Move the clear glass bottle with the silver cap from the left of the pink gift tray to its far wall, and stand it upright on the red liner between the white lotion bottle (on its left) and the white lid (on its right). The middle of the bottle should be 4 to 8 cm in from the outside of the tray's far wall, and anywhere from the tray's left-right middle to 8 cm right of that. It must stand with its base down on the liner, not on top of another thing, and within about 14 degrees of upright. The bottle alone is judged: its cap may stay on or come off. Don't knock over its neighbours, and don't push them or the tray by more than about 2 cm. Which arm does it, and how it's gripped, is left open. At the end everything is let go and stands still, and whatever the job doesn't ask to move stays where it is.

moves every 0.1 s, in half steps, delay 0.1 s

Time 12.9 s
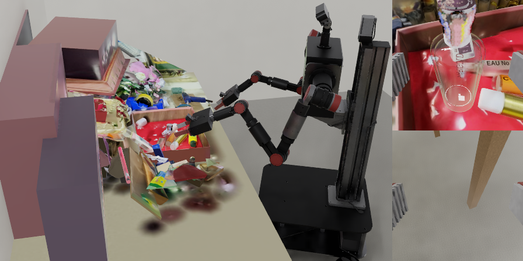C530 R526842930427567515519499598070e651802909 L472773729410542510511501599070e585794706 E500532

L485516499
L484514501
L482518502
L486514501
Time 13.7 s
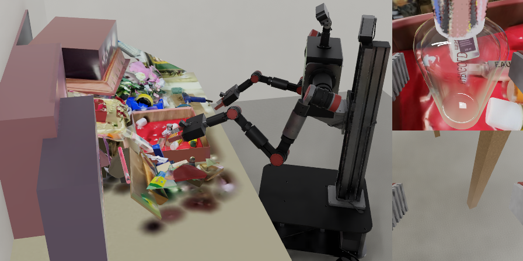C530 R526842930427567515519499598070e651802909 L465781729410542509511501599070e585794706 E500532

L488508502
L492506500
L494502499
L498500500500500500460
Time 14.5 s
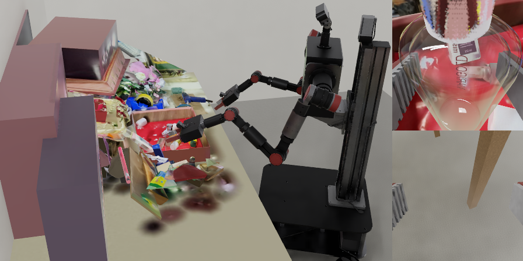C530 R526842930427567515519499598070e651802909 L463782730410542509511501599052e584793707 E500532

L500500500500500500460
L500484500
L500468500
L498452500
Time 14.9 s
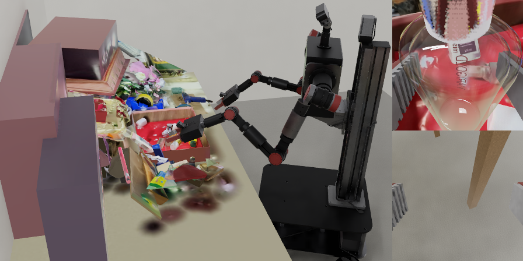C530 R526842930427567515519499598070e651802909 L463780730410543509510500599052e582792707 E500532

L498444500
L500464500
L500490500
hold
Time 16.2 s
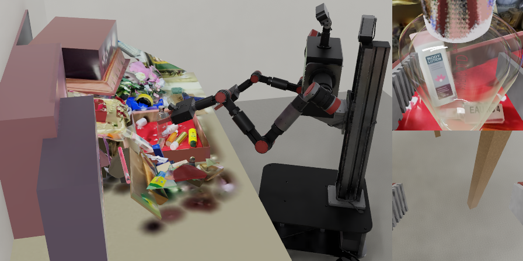C530 R526842929427567515519499598070e650802909 L451762743411543515516500599052e566779713 E500532

L461458549500506500490
L467464540500506500490
L474470534
L481490526500502500490
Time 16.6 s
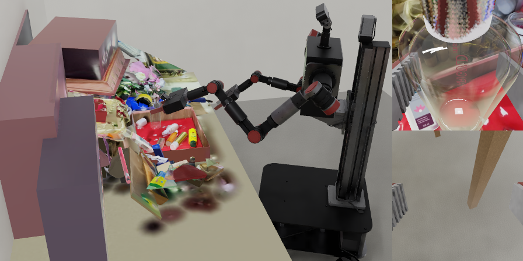C530 R526842929427567515519499598070e650802909 L444755752412544518520500598052e560771718 E500532

L484504522
L485508517500502500490
L487514515
L488520513
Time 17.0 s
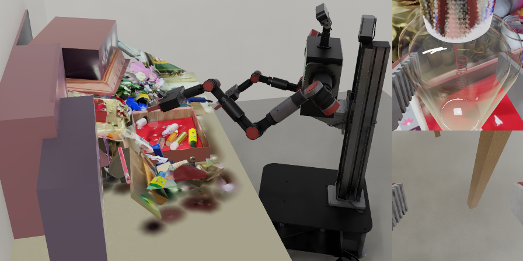C530 R526842930427567515519499598070e650802909 L441757756412543519521501598052e559769720 E500532

L490522512500502500490
L492520512
L490522512
L490522512500502500490
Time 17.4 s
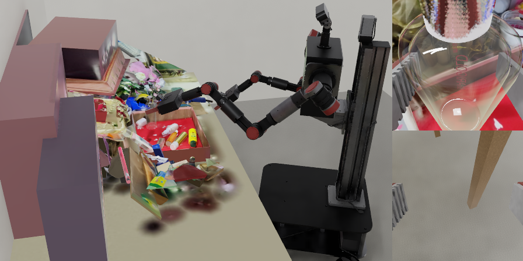C530 R526842930427567515519499598070e650802909 L439762758412543520522501598052e559769721 E500532

L492522512
L492522512
L490522512
L490522512500502500490
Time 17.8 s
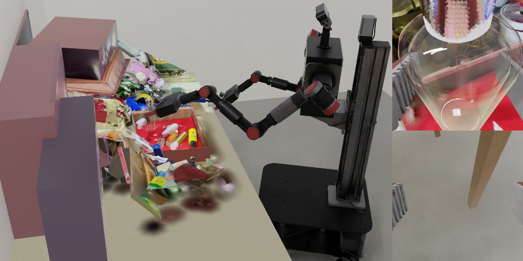C530 R526842930427567515519499598070e650802909 L437767761412543520523501597052e560770722 E500532

L490522512
L490522512
L492520512500502500490
L494520509
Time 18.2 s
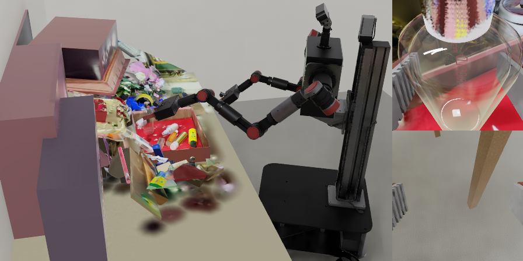C530 R526842930427567515519499598070e650802909 L435772763413544522524501597052e560770723 E500532

L493518508
L493514508
L495514507
L497512505
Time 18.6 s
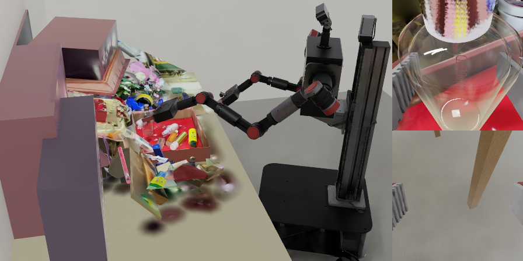C530 R526842930427567515519499598070e650802909 L434775765413544522525501597052e560770724 E500532

L496512503
L496512503
L499510504
L499508504
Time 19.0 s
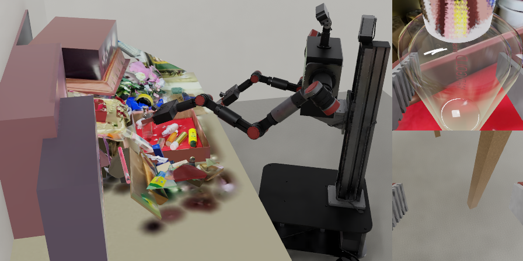C530 R526842930427567515519499598070e650802909 L434778766413544522525501597052e561771724 E500532

L498506502
L498506500
L498506500
L500506502
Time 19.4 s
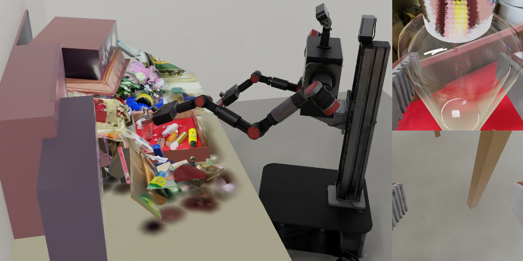C530 R526842930427567515519499598070e650802909 L433780766413544522525501597052e561771724 E500532

L500508502
L500508500
L500508500
L498506500
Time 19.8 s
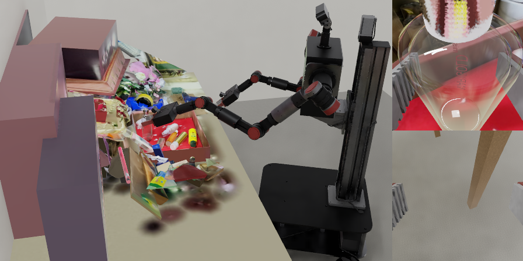C530 R526842930427567515519499598070e650802909 L433781766413544522525501597052e561771724 E500532

L498508500
L500508502
L500508502
L500506500
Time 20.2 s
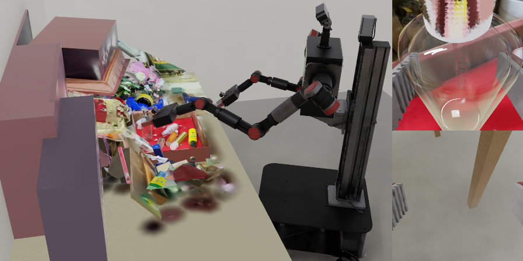C530 R526842930427567515519499598070e650802909 L433782767412543522525501597052e562772725 E500532

hold
hold
hold
hold
L500500500500502500519
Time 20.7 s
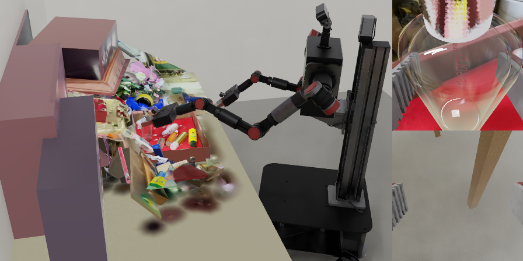C530 R526842930427567515519499598070e650802909 L433782767412543523525501597054e562772725 E500532

L500500500500502500519
L500500500500500500515
hold
hold
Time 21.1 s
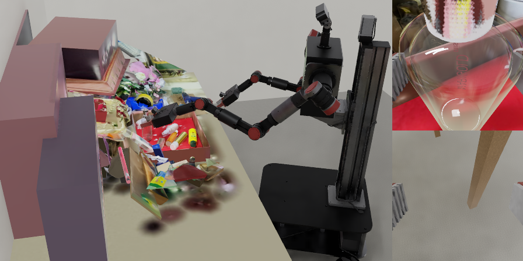C530 R526842930427567515519499598070e650802909 L433782767412543523525501597069e562772724 E500532

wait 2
L514488497
L527478492
L545466489
L560456483
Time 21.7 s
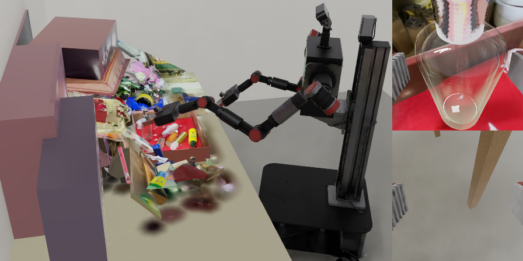C530 R526842930427567515519499598070e650802909 L439777765412543523525500597069e564775723 E500532

L568450482
L572448481
L556460484
L545468489
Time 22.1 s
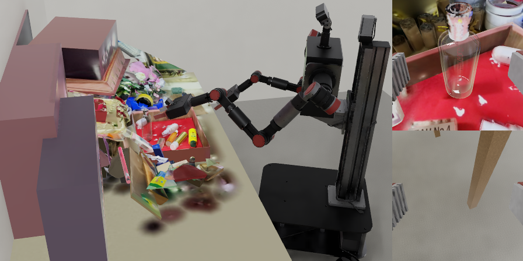C530 R526842930427567515519499598070e650802909 L452766762412542523525500597069e567779721 E500532

L523484495
L506496499
hold
hold
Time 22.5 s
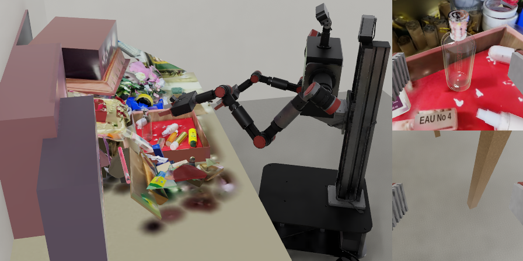C530 R526842930427567515519499598070e650802909 L455764761412542523525500597069e568780720 E500532

hold
hold
hold
hold
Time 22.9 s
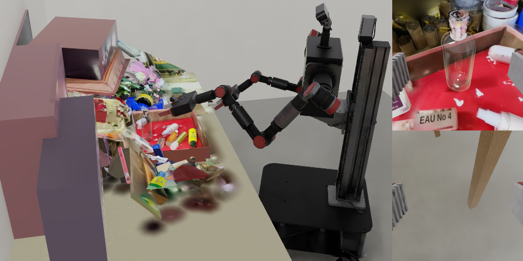C530 R526842930427567515519499598070e650802909 L455764761412542523525500597069e568780720 E500532

hold
hold
hold
hold
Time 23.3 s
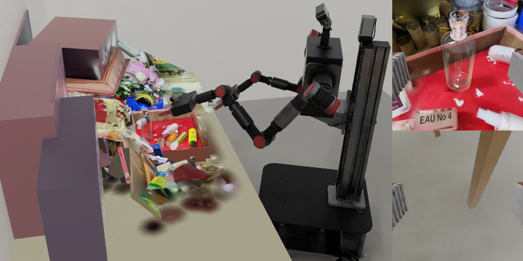C530 R526842930427567515519499598070e650802909 L455764761412542523525500597069e568780720 E500532

hold
hold
hold
hold
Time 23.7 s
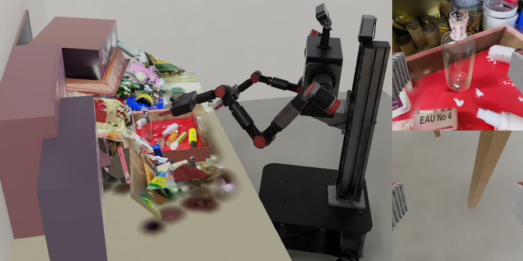C530 R526842930427567515519499598070e650802909 L455764761412542523525500597069e568780720 E500532

done
